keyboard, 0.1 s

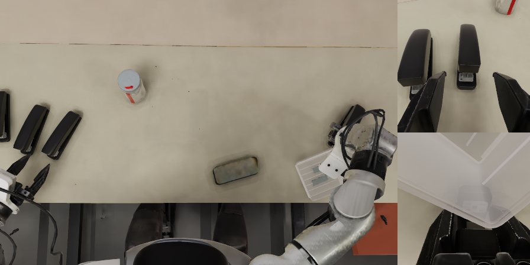R 370 838 125, 13 98 17, -84 2 54, 29. L -332 788 58, 40 44 81, 90 -1 -44, 43. Camera 855, 3 99 16, 100 -3 0

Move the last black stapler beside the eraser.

R> r1 x29
